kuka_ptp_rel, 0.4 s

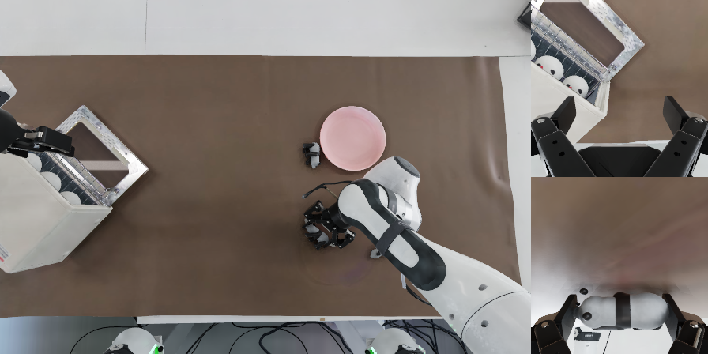R joints 12 15 5 -130 41 114 32, 365 -150 8, -50 49 -71, -69 -73 -2, 80. L joints -5 3 2 -91 -2 89 1, 556 413 325, -9 -2 -100, -1 -100 2, 88. Camera 448 -7 879, 11 0 -99, 0 -100 0

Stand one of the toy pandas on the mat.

R: PTP_REL {A1 0.03, A2 0.09, A3 -0.04, A4 0.10, A5 0.01, A6 -0.04, A7 -0.01}
R: GRIP(39.9)
